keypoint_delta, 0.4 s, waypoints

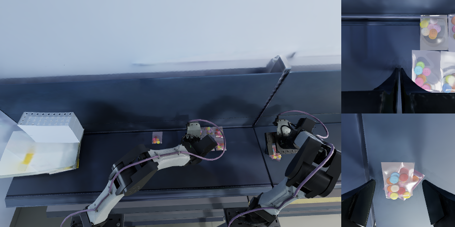R 498 891 394, -2 91 42, 100 -1 7, 81. L 90 895 431, -3 61 79, 100 -1 5, 3. Camera 914, -1 82 57, 100 1 0

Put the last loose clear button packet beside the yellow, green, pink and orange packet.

R500503500541499503459500497 L499500499540502500460502497
